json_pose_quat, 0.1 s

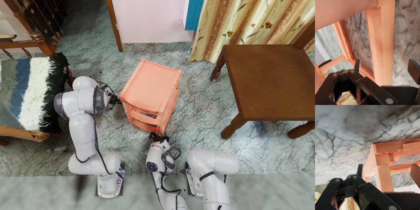R 271 -41 49, 81 -17 -56, 29 95 14, 76. L 501 204 73, 2 -83 -56, 38 52 -77, 78. Camera -168 -24 1232, 49 0 -87, -1 -100 -1
{"right": {"position": [0.271, -0.041, 0.049], "rotation": [0.468, 0.163, 0.868, -0.008], "gripper": 0.076}, "left": {"position": [0.501, 0.204, 0.073], "rotation": [0.097, 0.165, 0.867, -0.460], "gripper": 0.078}}

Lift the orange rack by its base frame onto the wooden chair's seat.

{"right": {"position": [0.282, -0.043, 0.041], "rotation": [0.465, 0.153, 0.872, -0.013]}, "left": {"position": [0.505, 0.196, 0.065], "rotation": [0.094, 0.166, 0.874, -0.446]}}
